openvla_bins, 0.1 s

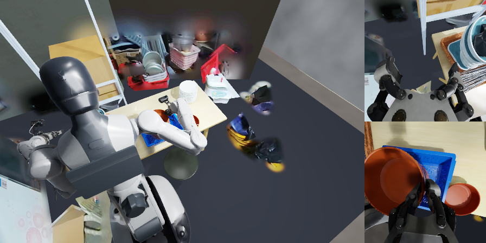R -124 -64 1363, -44 19 88, 77 -42 48, 9. L -910 74 1211, -18 -29 94, 97 -19 13, 121. Camera 1254, 0 -60 -80

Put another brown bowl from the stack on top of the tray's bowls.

128 128 128 128 127 128 60 128 128 128 128 128 128 255
